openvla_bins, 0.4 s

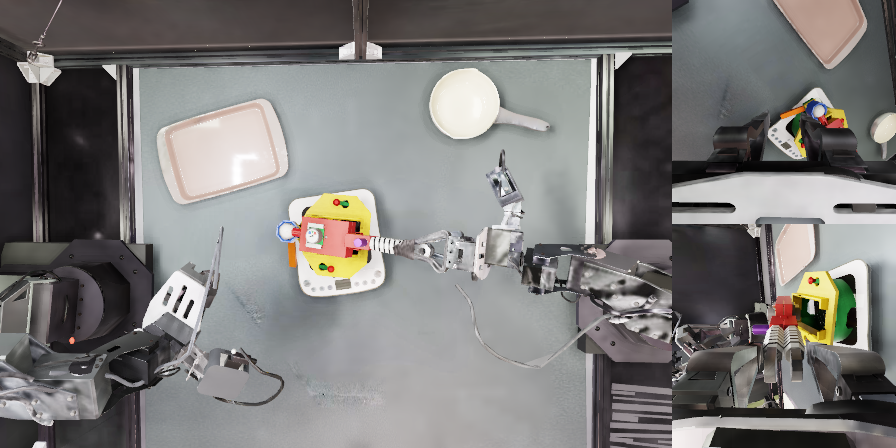R 97 34 591, -88 -13 45, 45 3 89, 38. L -171 89 584, 25 -31 92, 46 -80 -39, 28. Camera 773, -6 3 -100

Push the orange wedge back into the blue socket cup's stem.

128 128 128 128 128 128 0 143 131 144 158 99 166 129
